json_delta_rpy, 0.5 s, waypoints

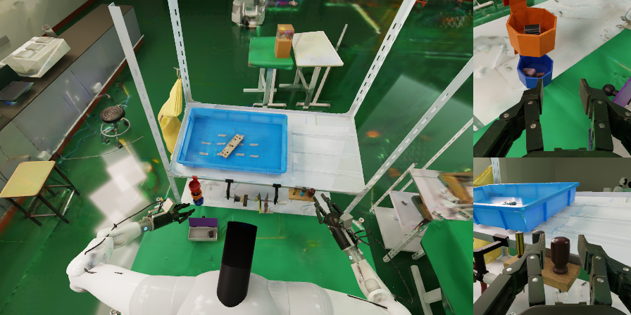R 477 -380 325, 90 41 14, 41 -91 4, 38. L 501 241 119, 62 -65 -44, -70 -71 6, 42. Camera -117 1 1281, 65 1 -76, 4 -100 3

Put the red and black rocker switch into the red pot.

{"right": {"position": {"x": 0.1, "y": 0.0, "z": -0.2}, "rotation": {"roll": 0.0, "pitch": -0.2, "yaw": -0.1}}, "left": {"position": {"x": -75.4, "y": -35.8, "z": 33.0}, "rotation": {"roll": 9.5, "pitch": 22.8, "yaw": -12.8}}}
